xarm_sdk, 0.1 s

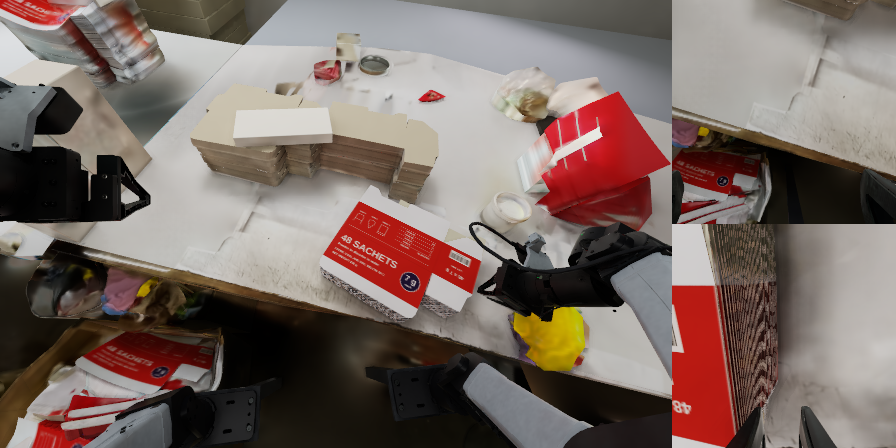R 160 -347 80, 21 15 -97, -56 -79 -25, 20. L 269 270 305, 47 0 -88, -2 -100 -1, 98. Camera 68 1 551, 50 -9 -86, -10 -99 5
right.set_servo_cartesian([159.6, -347.4, 79.5, -165.6, -4.5, -36.7])
right.set_gripper_position(175)
left.set_servo_cartesian([269.1, 270.0, 304.8, -179.4, -28.3, -1.4])
left.set_gripper_position(850)

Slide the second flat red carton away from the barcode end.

right.set_servo_cartesian([164.4, -348.8, 75.3, -165.6, -4.5, -36.0])
right.set_gripper_position(185)
